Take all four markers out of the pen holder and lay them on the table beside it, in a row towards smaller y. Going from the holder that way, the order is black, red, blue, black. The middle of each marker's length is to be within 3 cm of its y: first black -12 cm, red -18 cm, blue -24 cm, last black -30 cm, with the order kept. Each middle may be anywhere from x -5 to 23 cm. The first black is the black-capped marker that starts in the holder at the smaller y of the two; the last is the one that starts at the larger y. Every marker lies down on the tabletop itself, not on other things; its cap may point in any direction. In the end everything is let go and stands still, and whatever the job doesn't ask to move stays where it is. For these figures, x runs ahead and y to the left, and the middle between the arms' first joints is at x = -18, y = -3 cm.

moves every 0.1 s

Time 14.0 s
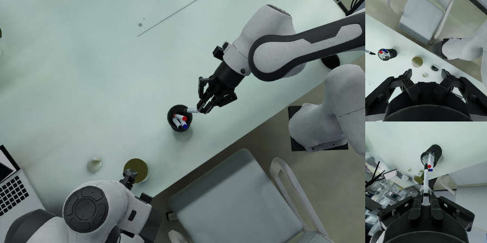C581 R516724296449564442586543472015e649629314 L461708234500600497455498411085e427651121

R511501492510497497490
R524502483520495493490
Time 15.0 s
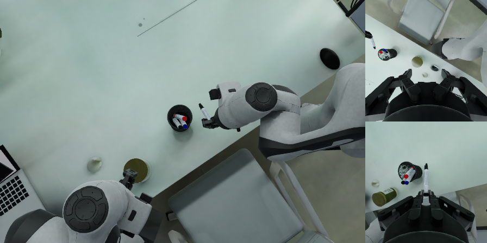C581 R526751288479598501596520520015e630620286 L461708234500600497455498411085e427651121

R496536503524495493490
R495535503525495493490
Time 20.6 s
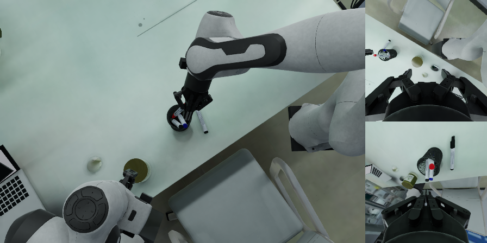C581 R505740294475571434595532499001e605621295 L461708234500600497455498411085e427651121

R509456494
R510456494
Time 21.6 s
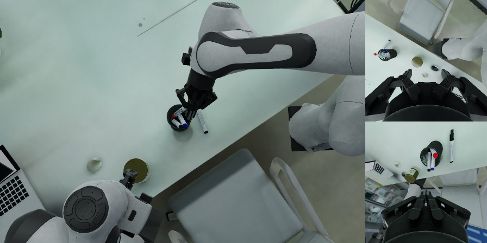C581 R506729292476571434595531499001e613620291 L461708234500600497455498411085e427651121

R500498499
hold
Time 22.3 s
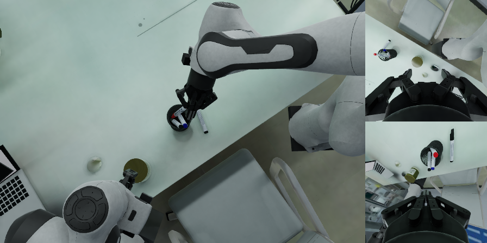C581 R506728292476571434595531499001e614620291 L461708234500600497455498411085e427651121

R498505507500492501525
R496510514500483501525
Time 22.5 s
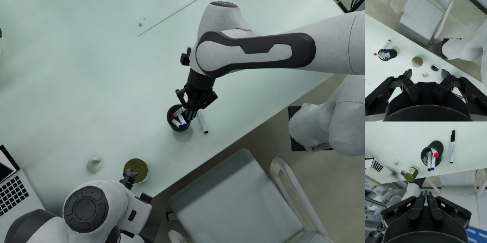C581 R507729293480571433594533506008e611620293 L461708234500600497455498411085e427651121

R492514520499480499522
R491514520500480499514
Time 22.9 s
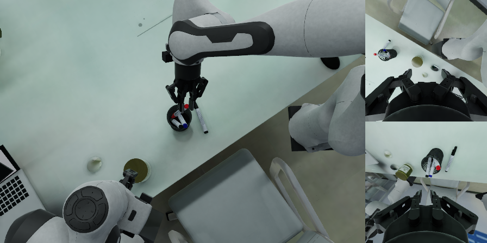C581 R504735300500571430588533533026e594624300 L461708234500600497455498411085e427651121

R494514518500481500500
R494515518500481500500
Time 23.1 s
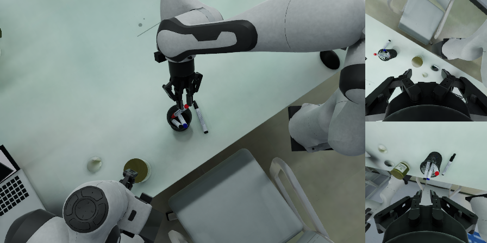C581 R503738303510571431583533545026e587627303 L461708234500600497455498411085e427651121

R494513516500480500500
R494513515500480500500
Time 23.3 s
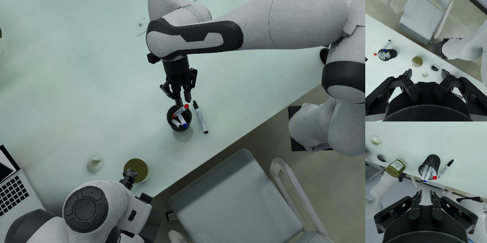C581 R502741306520571433575533557026e581631306 L461708234500600497455498411085e427651121

R493516515500480500500
R495517514500480499500
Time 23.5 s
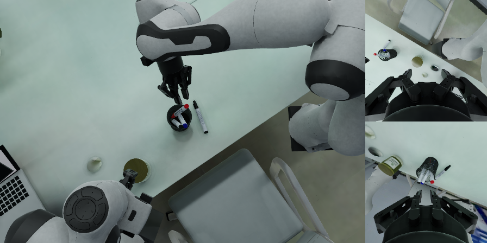C581 R501744309529571436566533567026e575635308 L461708234500600497455498411085e427651121

R497518510500481499500
R498518507500483500500
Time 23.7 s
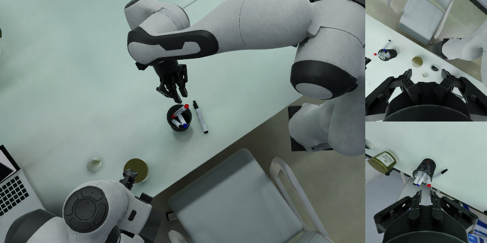C581 R501748311538571441556533576026e570639309 L461708234500600497455498411085e427651121

R499510503500490500500
R499502502
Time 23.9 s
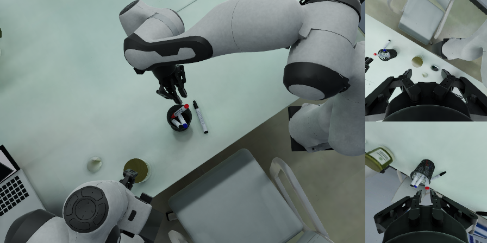C581 R500750311541571443552533579026e568640310 L461708234500600497455498411085e427651121

R500498502
hold
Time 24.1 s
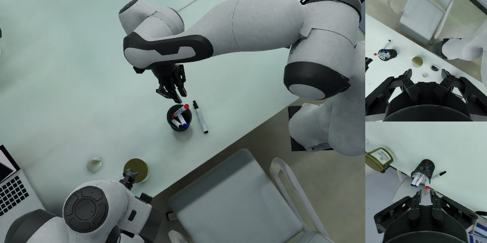C581 R500749311541571443552533579026e568640310 L461708234500600497455498411085e427651121

hold
hold
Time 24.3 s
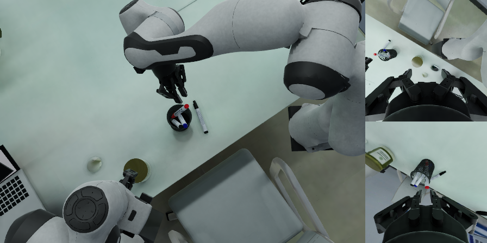C581 R501749311541571443552533579026e568640310 L461708234500600497455498411085e427651121

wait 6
R503511495
R506523490
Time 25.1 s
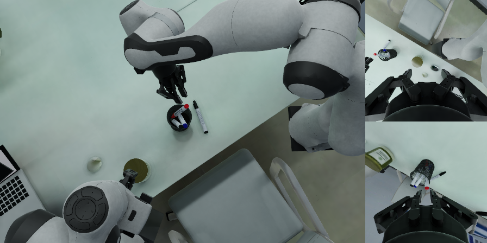C581 R501752311541571443552533579026e568641310 L461708234500600497455498411085e427651121

R508526488
R507519489
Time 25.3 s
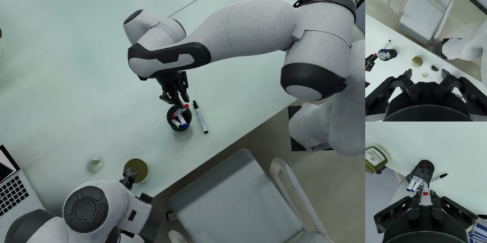C581 R503757308542571443552533579026e567642310 L461708234500600497455498411085e427651121

R504506494
R503503495
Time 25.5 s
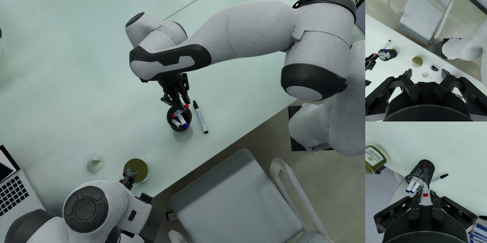C581 R504759307541571443552533579026e567641309 L461708234500600497455498411085e427651121

R502502497500501500475
R501501497500501500475
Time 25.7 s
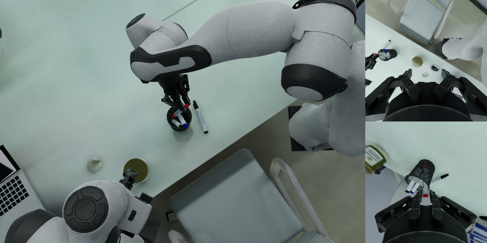C581 R504759307541571443552533579019e567641309 L461708234500600497455498411085e427651121

R501500499500501500478
R500499499500500500485
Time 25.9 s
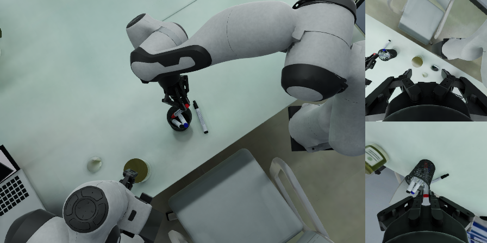C581 R504759307541571443552533579015e567641309 L461708234500600497455498411085e427651121

R502492500500500500485
R503484500500500500485
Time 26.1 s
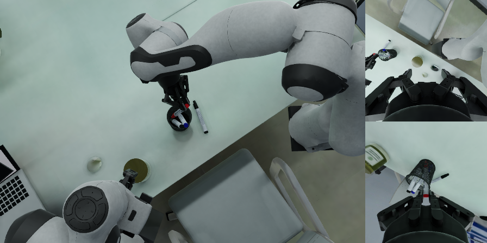C581 R504758306541571443552533579015e568641309 L461708234500600497455498411085e427651121

R507467502
R511456503
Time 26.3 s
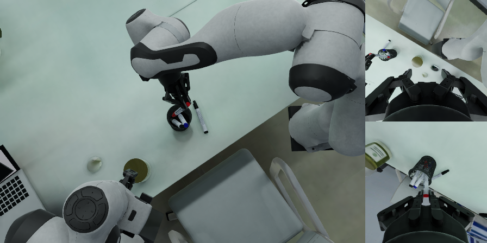C581 R505751307541571443552533579015e571638308 L461708234500600497455498411085e427651121

R512451503
R512453502
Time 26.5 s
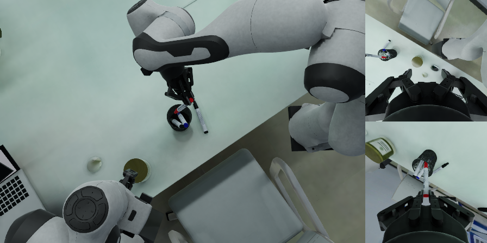C581 R507740308541571443552533579015e577633306 L461708234500600497455498411085e427651121

R511455502
R511455502
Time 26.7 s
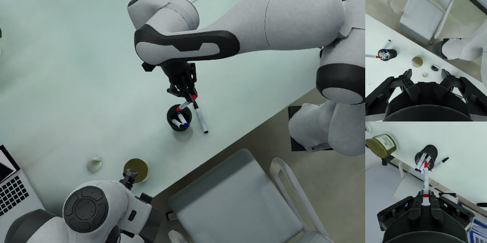C581 R509731308541571443552533579015e581630305 L461708234500600497455498411085e427651121

R507473502
R503492500
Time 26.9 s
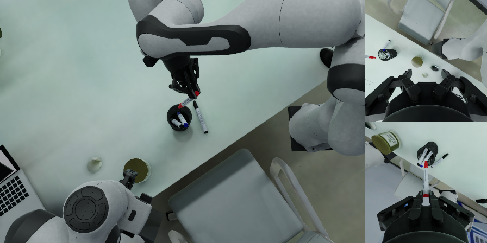C581 R511725308541571443552533579015e584629304 L461708234500600497455498411085e427651121

R500506499
R500504499
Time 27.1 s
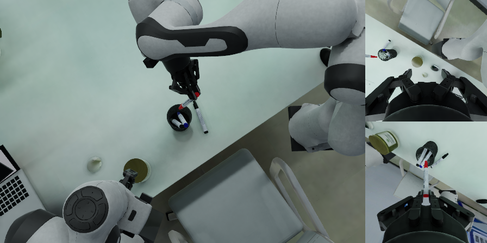C581 R511727308541571443552533579015e583629304 L461708234500600497455498411085e427651121

R500498500
R500498500
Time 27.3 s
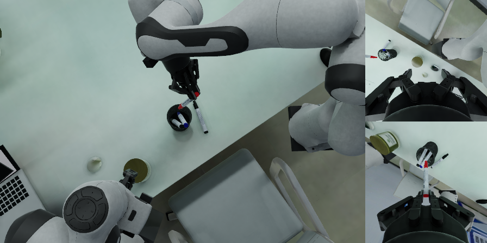C581 R510727308541571443552533579015e583629304 L461708234500600497455498411085e427651121

hold
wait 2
R513507504507505504490
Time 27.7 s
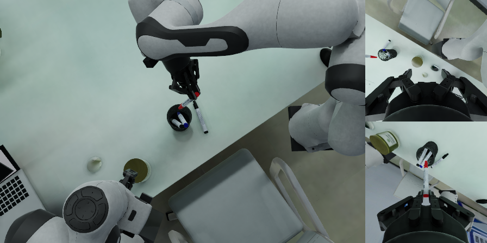C581 R511727309540572443553532578015e585628304 L461708234500600497455498411085e427651121

R525514509515509508490
R532524508519511511490
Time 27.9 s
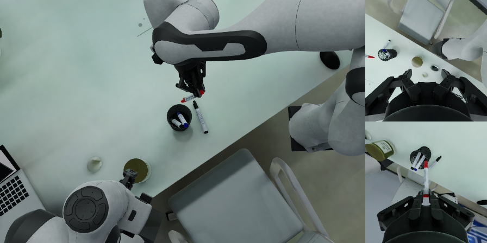C581 R516730311531581450557526578015e594624300 L461708234500600497455498411085e427651121

R526530504519511510490
R515539504518511509490
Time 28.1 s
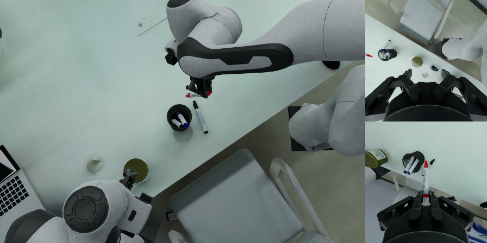C581 R521737312522589459562519576015e603621296 L461708234500600497455498411085e427651121

R513540504518511509490
R511537503519511510490
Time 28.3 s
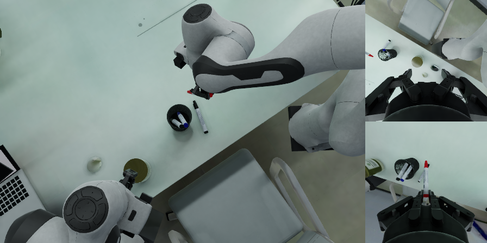C581 R523745313513594470567514573015e608620294 L461708234500600497455498411085e427651121

R509537503519510510490
R507539502519510509490
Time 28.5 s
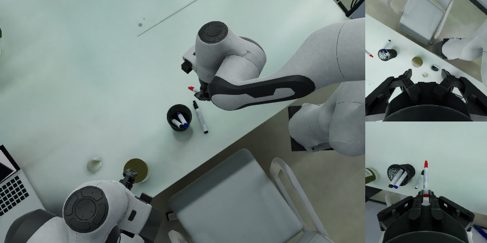C581 R525753313505598482572509569015e611620291 L461708234500600497455498411085e427651121

R506540504519511509490
R504539503519511510490
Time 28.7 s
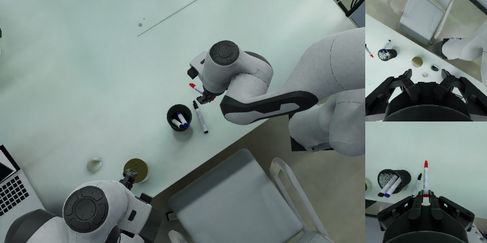C581 R526760314498600496577504564015e609620291 L461708234500600497455498411085e427651121

R504540503519511510490
R502540503516509508490
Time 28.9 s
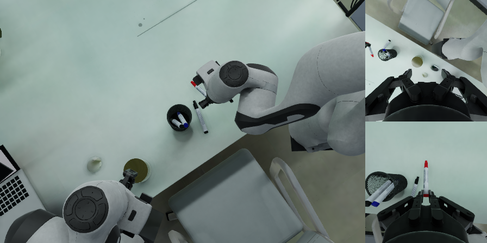C581 R527768314493599507581501559015e605621292 L461708234500600497455498411085e427651121

R500540503514508507490
R500539500509506506490e453516536
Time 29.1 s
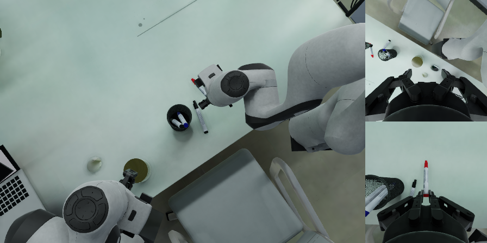C581 R527772316492599514583499556015e600622296 L461708234500600497455498411085e427651121

R502543495505504505490e450520535
R505541494502502504490e455520531
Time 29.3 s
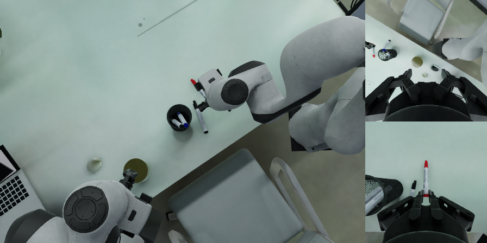C581 R527776315490598517584499555015e594624300 L461708234500600497455498411085e427651121

R505535496e461518525
R504524498500501501514e474513516
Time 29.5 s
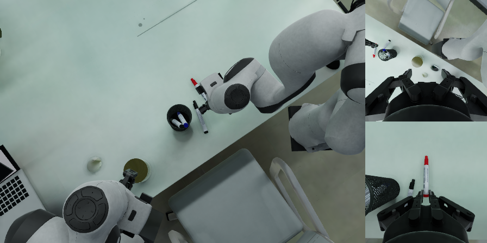C581 R528783314489598518584500554015e588627304 L461708234500600497455498411085e427651121

R501512499500500500511
R499500500500500500511
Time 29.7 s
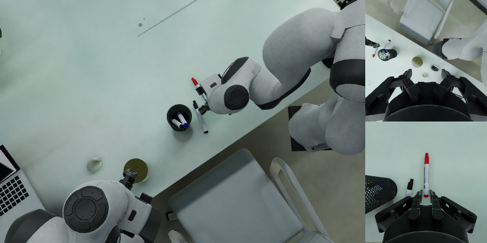C581 R528785314489598518584500554024e585628306 L461708234500600497455498411085e427651121

hold
hold
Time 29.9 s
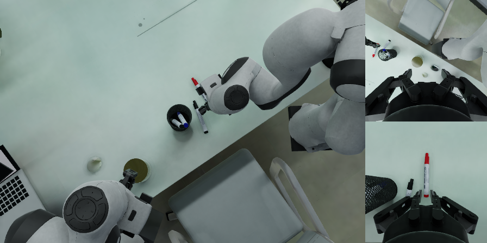C581 R528785314489598518584500554026e586628305 L461708234500600497455498411085e427651121

hold
hold
